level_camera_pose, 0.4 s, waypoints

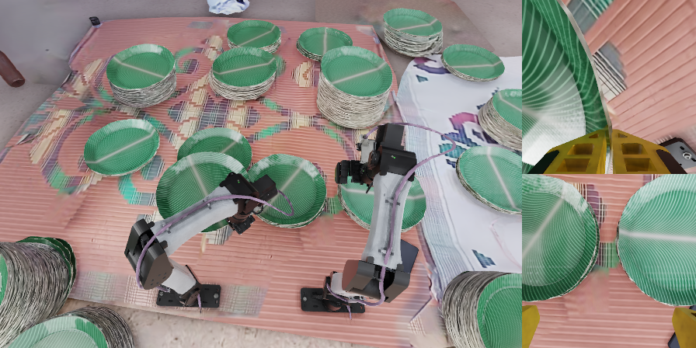R 289 683 460, 1 89 46, 100 2 -6, 94. L -84 804 379, -22 95 22, 63 31 -71, 3. Camera 982, 0 82 57, 100 0 0
R572671365501589546600502494094 L479701345478595522563531429003

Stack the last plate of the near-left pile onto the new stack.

L507702349492596528517529406000
